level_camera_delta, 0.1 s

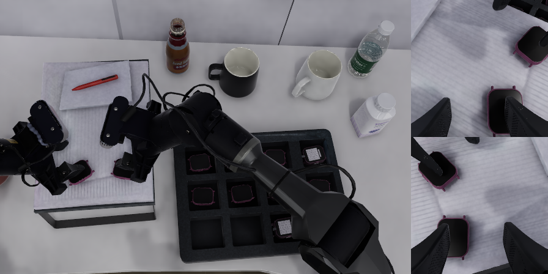R -102 747 310, -54 84 10, 16 -1 99, 53. L -207 762 298, 46 83 33, 58 0 -81, 53. Camera 933, 5 91 41, 100 -6 0

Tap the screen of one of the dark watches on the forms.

R500512501499500502501 L500492501500500500502
